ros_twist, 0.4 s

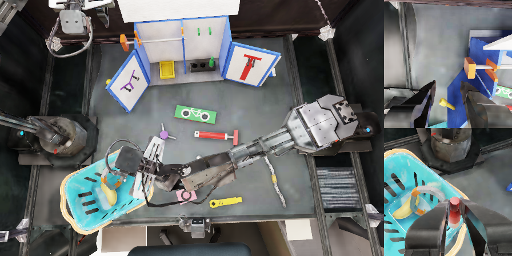R -110 196 226, 28 80 -53, 94 -33 0, 9. L 275 264 293, 0 -1 -100, 4 -100 1, 32. Camera -182 14 814, 25 -1 -97, -5 -100 -1

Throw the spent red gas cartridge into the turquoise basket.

right_twist: {linear: {x: -0.090, y: 0.072, z: -0.012}, angular: {x: 0.10, y: -0.03, z: 0.25}}
right_gripper: {position: 0.000}
left_twist: {linear: {x: 0.000, y: 0.000, z: 0.000}, angular: {x: 0.00, y: 0.00, z: 0.00}}
left_gripper: {position: 0.033}
